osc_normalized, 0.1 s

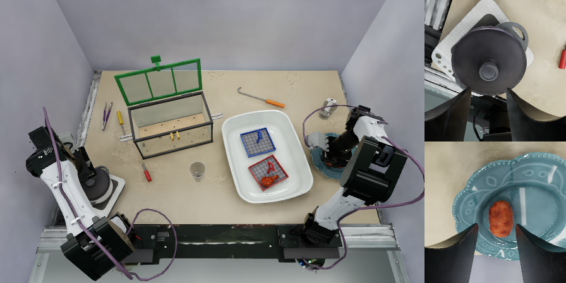R 265 -432 52, 2 18 -98, 99 -16 -1, 49. L 156 420 156, 30 17 -94, 49 -87 0, 45. Camera -150 22 976, 47 0 -88, -1 -100 0

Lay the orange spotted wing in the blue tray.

[-0.003, 0.001, -0.039, 0.000, 0.000, 0.000, -0.13, -0.002, -0.002, 0.003, -0.003, 0.004, -0.001, -0.03]
